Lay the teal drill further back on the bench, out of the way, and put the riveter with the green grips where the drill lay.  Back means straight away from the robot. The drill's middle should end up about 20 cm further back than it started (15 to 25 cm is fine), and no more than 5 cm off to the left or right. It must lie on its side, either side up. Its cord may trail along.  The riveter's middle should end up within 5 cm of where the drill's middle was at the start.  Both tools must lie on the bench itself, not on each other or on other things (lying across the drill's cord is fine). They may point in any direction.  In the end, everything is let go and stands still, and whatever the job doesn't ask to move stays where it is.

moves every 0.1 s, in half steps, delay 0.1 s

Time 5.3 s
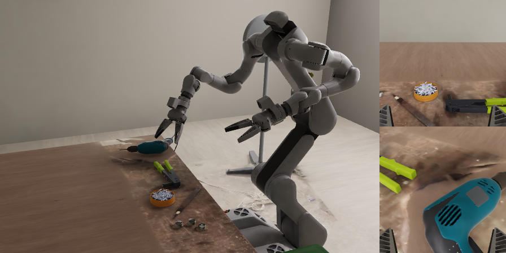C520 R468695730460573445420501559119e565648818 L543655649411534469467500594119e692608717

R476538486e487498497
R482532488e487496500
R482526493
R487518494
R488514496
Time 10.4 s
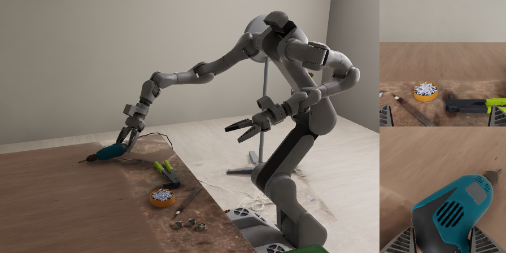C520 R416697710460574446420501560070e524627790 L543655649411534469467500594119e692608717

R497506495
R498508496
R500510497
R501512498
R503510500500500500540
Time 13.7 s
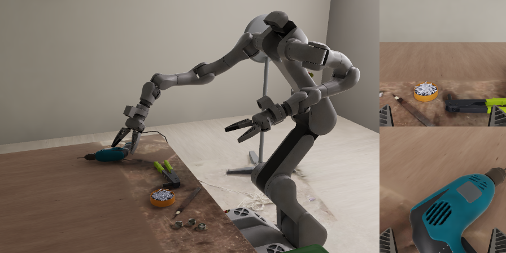C520 R416697710459574446420500560119e524628791 L543655649411534469467500594119e692608717

R539430528500494500500
R551444507502484501500
R561468482503476502500
R558482472504476501500
R553490463503476502494
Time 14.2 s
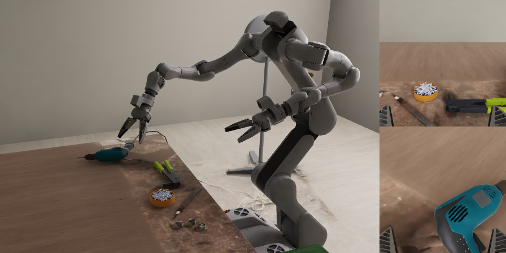C520 R427686710465574443413498550119e525627801 L543655649411534469467500594119e692608717

R547494453505474504494
R543494450503474505500
R538490449501474506500
R544492445502472504500
R543492450503474505500
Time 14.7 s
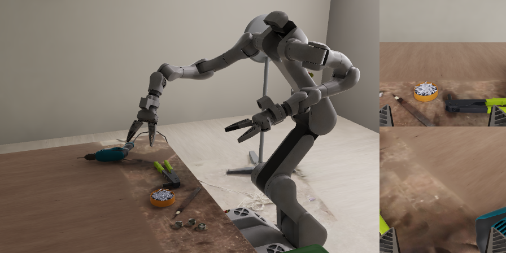C520 R440687700477576439405495530112e524626801 L543655649411534469467500594119e692608717

R540490447502474507492
R548494443502472504492
R545496446502474504500
R542496447502474504496
R548502443502472504500
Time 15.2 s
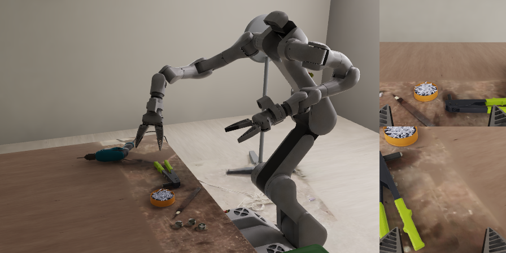C520 R452688689488578438401491508103e522624798 L543655649411534469467500594119e692608717

R544500445502474504500e496500466
R544502445502474504495e497500462
R552508441502472504495
R549508445502474504500
R543506450502476504494
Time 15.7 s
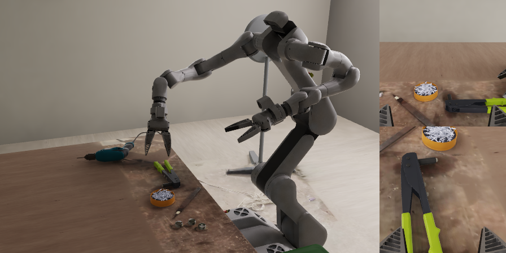C520 R464691677500579439402489485094e521623790 L543655649411534469467500594119e692608717

R538506456502478504494
R533504462500480503500
R525502469500484503500
R519502477502488501500
R516502480502490501500
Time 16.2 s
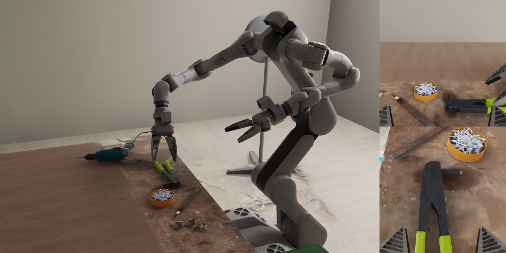C520 R472694669508581441405487470088e520622783 L543655649411534469467500594119e692608717

R514500483500492503500
R512500484500492503500
R510500487500494500500
R509500489500494500500
R510500490502494501500
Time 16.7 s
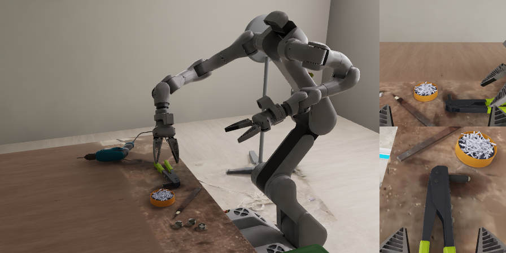C520 R475695666510581442407487465088e520622779 L543655649411534469467500594119e692608717

R510500490500494503500
R509500489
R506500492
R505500494
R504500498
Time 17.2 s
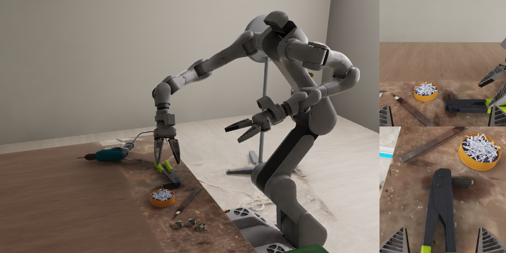C520 R476695664511581443408486463088e520622778 L543655649411534469467500594119e692608717

hold
hold
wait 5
R503510490500498500495
R506518479500496500495
R509526469500496500496
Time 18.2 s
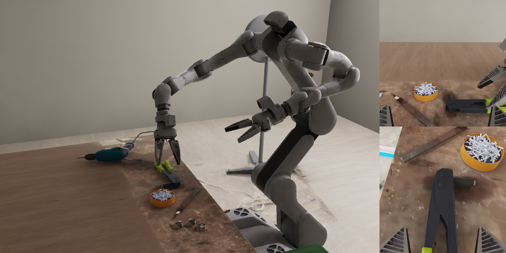C520 R477697663511581443409486462084e521622777 L543655649411534469467500594119e692608717

R510528465
R509526469
R510524475
R509520482
R510516487
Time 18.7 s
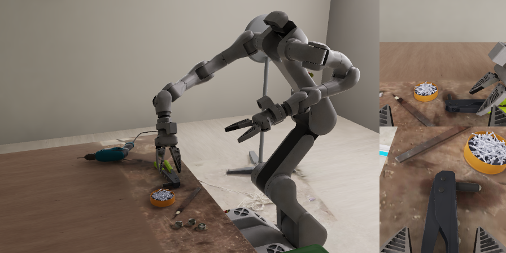C520 R478703657512581443409486461082e523622769 L543655649411534469467500594119e692608717

R507508495501500498460
R504504498501500498460
R503500500500500500460
R503500500500500500460
R501500498500500500460
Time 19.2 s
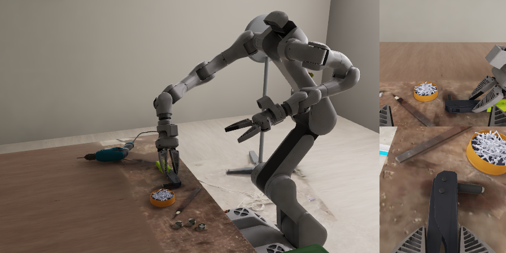C520 R479704656512582444409486460041e524623768 L543655649411534469467500594119e692608717

R498500499500500500460
R498486499
R500474500
R498452503
R493438505
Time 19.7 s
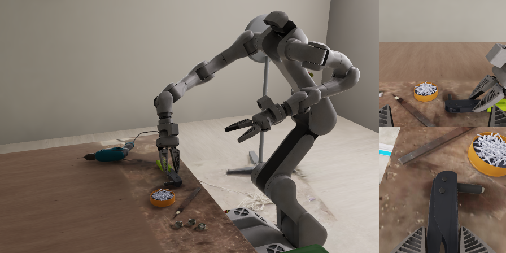C520 R480703656512582444410486460041e523622769 L543655649411534469467500594119e692608717

R491438505
R492448504
R494468501
R497480498
R499488494
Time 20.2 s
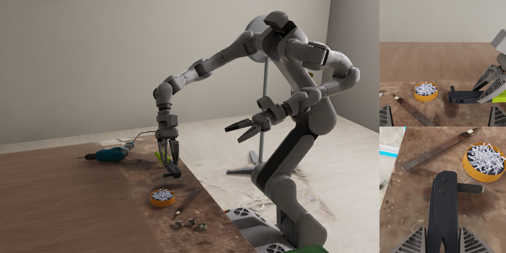C520 R479694658512582444410486460041e520620773 L543655649411534469467500594119e692608717

R499488494
R499488494
R499488494
R499488494
R501488493
R495488509497506498490
R490488525497510498490
R484494552500514497490
R483496566500516497490
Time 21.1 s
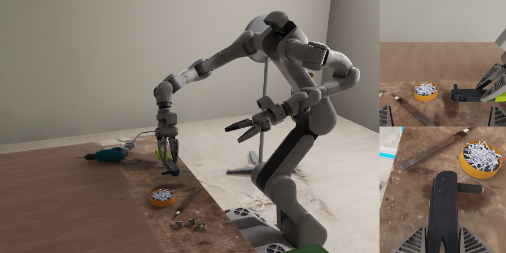C520 R478693662510582443408486463041e520621778 L543655649411534469467500594119e692608717

R482496558498514499490
R483498560498514499490
R482496565500516497490
R478498572500520497490
R486498553498514499490
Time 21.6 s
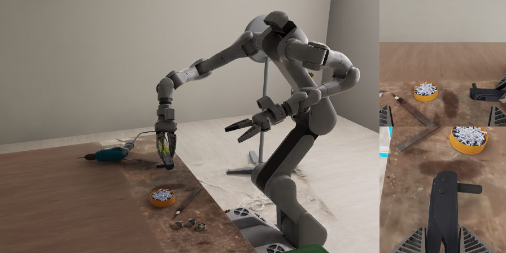C520 R473692677503582443404486475041e521624792 L543655649411534469467500594119e692608717

R488500554498512499490
R484496562500516497490
R477496574501518498490
R488498554501512498490
R488500554498514499490e521512537
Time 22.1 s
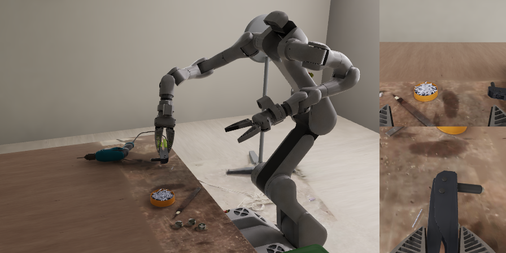C520 R469692692496582443402486487041e524625805 L543655649411534469467500594119e692608717

R484496562498516499490e526514544
R483504576501518498490
R489506552501512498490
R487502551498512499490
R485498560498514499490
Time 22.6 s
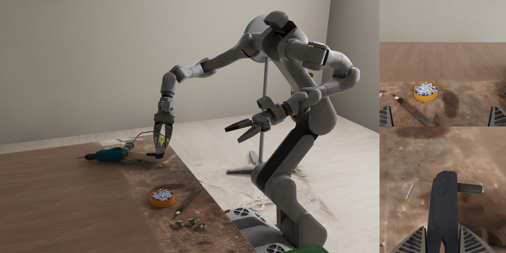C520 R465692706490582443401486498041e529626815 L543655649411534469467500594119e692608717

R482500565500516500490
R487510564500516497490
R485518567500516497490
R490514548501510498490
R495522532500506500490
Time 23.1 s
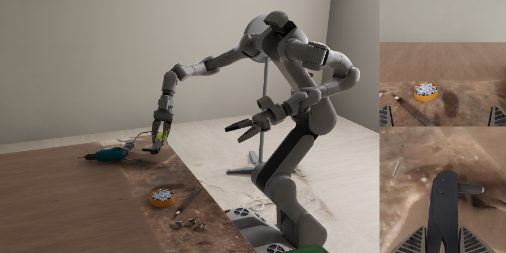C520 R460694722483582446402486511041e534626824 L543655649411534469467500594119e692608717

R493530525497506500490
R494538521498506499490
R498538509
R498526499
R501520496
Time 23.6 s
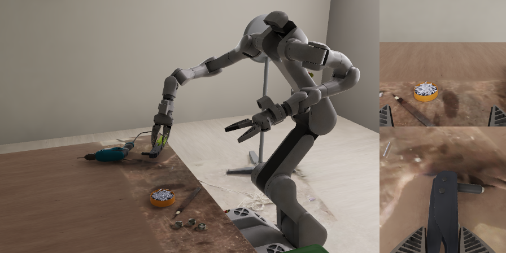C520 R459702727481582446402487514041e538628826 L543655649411534469467500594119e692608717

R498506496499500502530
R499500494497500500530
R500498497497500500528
R498498499500502500505
hold
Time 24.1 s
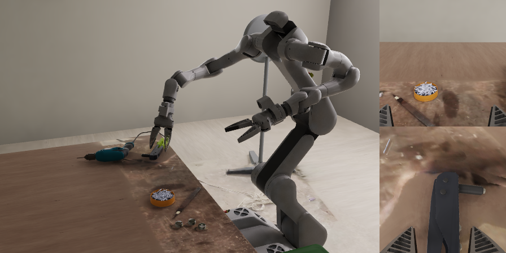C520 R459704727481582446402486514068e539629826 L543655649411534469467500594119e692608717

hold
hold
R499484504
R500468510
R501446518
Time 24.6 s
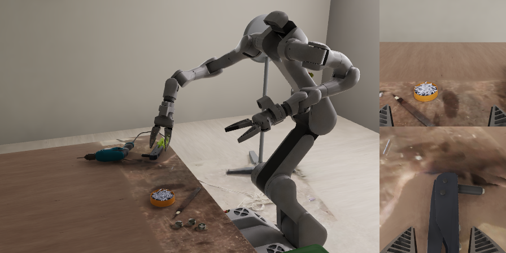C520 R459703727480582446402486515068e538628827 L543655649411534469467500594119e692608717

R504432527e500478523
R503428528e500476523
R510442529
R510454523
R505462519
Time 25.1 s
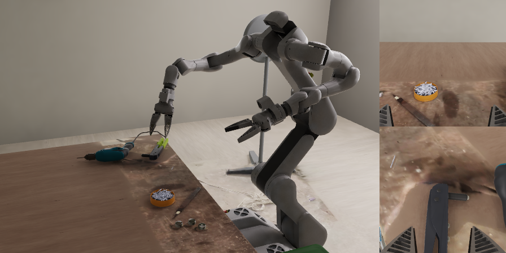C520 R460686732480581446402486515068e538623832 L543655649411534469467500594119e692608717

R504480511
R501492506
hold
hold
hold
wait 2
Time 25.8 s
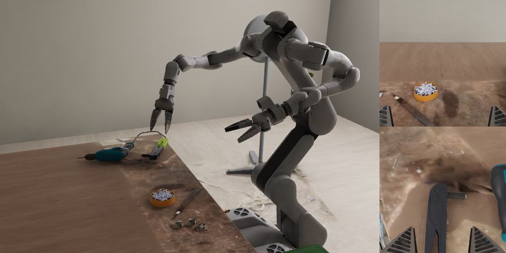C520 R460683734480582446402486515068e537620833 L543655649411534469467500594119e692608717

hold
hold
hold
hold
hold
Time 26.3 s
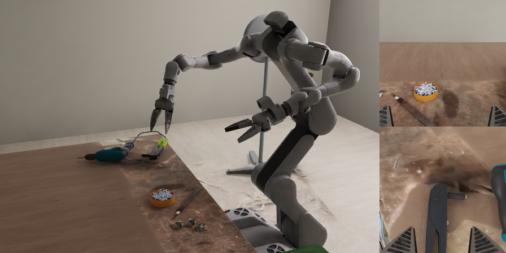C520 R460683734480582446402486515068e537620834 L543655649411534469467500594119e692608717

hold
hold
hold
hold
hold
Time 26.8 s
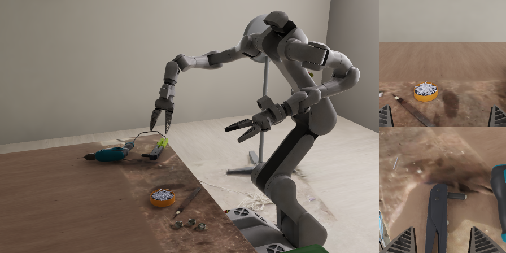C520 R460683734480582446402486515068e537620834 L543655649411534469467500594119e692608717

hold
hold
hold
hold
hold
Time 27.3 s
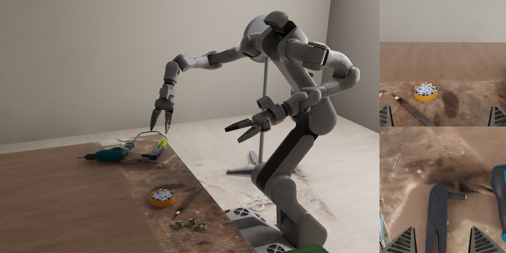C520 R460683734480582446402486515068e537620834 L543655649411534469467500594119e692608717

done
